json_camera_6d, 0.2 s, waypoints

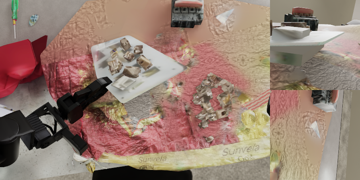R 388 -1 685, -11 -63 77, 99 -16 1, 103. L -88 -21 838, 74 -56 38, -6 51 86, 12. Camera 846, -2 -24 -97
{"right": {"position": [0.388, -0.001, 0.685], "rotation": [-0.115, -0.761, -0.639, 0.987, -0.160, 0.014], "gripper": 0.103}, "left": {"position": [-0.088, -0.021, 0.838], "rotation": [0.673, 0.656, -0.343, -0.059, 0.509, 0.859], "gripper": 0.012}}

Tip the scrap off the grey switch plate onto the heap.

{"right": {"position": [0.388, -0.001, 0.685], "rotation": [-0.115, -0.761, -0.639, 0.987, -0.160, 0.014], "gripper": 0.103}, "left": {"position": [-0.089, -0.022, 0.830], "rotation": [0.677, 0.658, -0.330, 0.009, 0.440, 0.898], "gripper": 0.000}}
